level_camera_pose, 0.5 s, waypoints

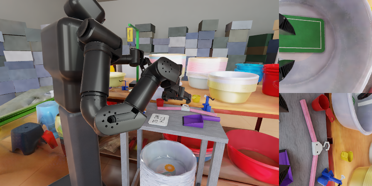R 210 258 725, 31 63 72, 92 -1 -39, 94. L 137 276 1110, 42 90 -8, -68 26 -68, 51. Camera 360, 0 28 96, 100 0 0
R552564431531563572592499461094 L534569528542590492432526432051

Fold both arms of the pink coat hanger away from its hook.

R566566439516580558596501473065 L534569528542590492432526432052
